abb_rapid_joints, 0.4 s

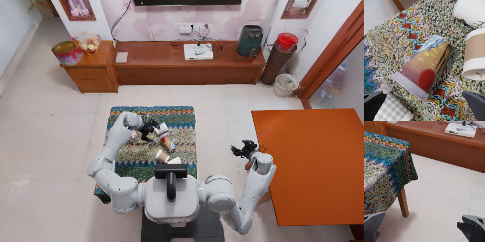R joints -112 -69 138 -115 -1 36 71, 354 -397 183, 75 34 -57, 40 -92 -1, 79. L joints 46 -47 -49 -87 6 -2 -86, 443 131 156, -1 -52 -85, -87 42 -25, 79. Camera -163 -47 1362, 51 0 -86, -1 -100 -1
T_ROB_R: MoveAbsJ [-111.6,-68.5,138.0,-114.6,-1.1,36.1,70.7], vmax, fine, tool0;
T_ROB_R: g_MoveTo 78.8;
T_ROB_L: MoveAbsJ [46.0,-47.5,-49.5,-87.0,6.2,-1.8,-85.8], vmax, fine, tool0;
T_ROB_L: g_MoveTo 78.8;

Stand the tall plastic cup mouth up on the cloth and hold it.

T_ROB_L: MoveAbsJ [34.0,-54.0,-35.4,-77.9,5.9,-14.0,-89.2], vmax, fine, tool0;
